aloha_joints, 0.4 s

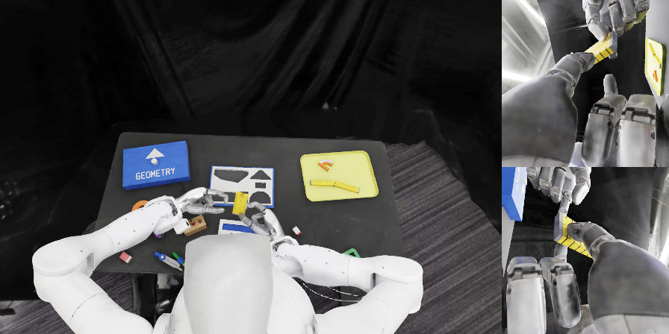R joints 48 -48 -4 113 -24 -52 23, 378 0 169, 32 95 1, -84 28 47, 9, tips -40 -87 194, -39 -102 193, -22 -77 99, -3 -78 93, 16 -85 82. L joints 78 -54 -24 91 -28 9 29, 397 62 173, -34 -94 -4, 84 -28 -47, 25, tips -48 75 197, -48 107 195, -28 75 100, -8 77 94, 9 86 86. Camera 78 -28 1154, 43 -1 -90, -1 -100 0
[1.356, -0.948, -0.414, 1.582, -0.491, 0.161, 0.506, 0.26, -0.048, 0.075, 0.197, -0.048, 0.107, 0.195, -0.028, 0.075, 0.100, -0.008, 0.077, 0.094, 0.009, 0.086, 0.086, 0.834, -0.844, -0.071, 1.980, -0.412, -0.899, 0.396, 0.10, -0.040, -0.087, 0.194, -0.039, -0.102, 0.193, -0.022, -0.077, 0.099, -0.003, -0.078, 0.093, 0.016, -0.085, 0.082]

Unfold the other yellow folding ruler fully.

[1.275, -0.959, -0.319, 1.579, -0.521, 0.170, 0.491, 0.28, -0.047, 0.076, 0.196, -0.048, 0.107, 0.195, -0.028, 0.075, 0.100, -0.008, 0.077, 0.094, 0.009, 0.086, 0.086, 0.759, -0.823, 0.001, 1.973, -0.484, -0.904, 0.357, 0.00, -0.040, -0.087, 0.194, -0.039, -0.102, 0.193, -0.022, -0.077, 0.099, -0.003, -0.078, 0.093, 0.016, -0.085, 0.082]
